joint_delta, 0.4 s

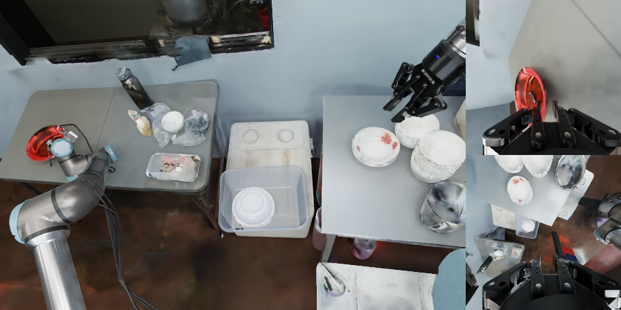R joints 79 -83 62 -53 -62 -123, 491 -233 470, -17 51 -85, -95 -31 0, 32. L joints 119 -16 51 -170 -68 -116, 738 1079 -49, 38 65 -66, -26 -61 -75, 29. Camera -7 -6 1072, 53 18 -83, 9 -98 -16

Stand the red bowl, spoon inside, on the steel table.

R500500500500500500499 L504526458515497504501
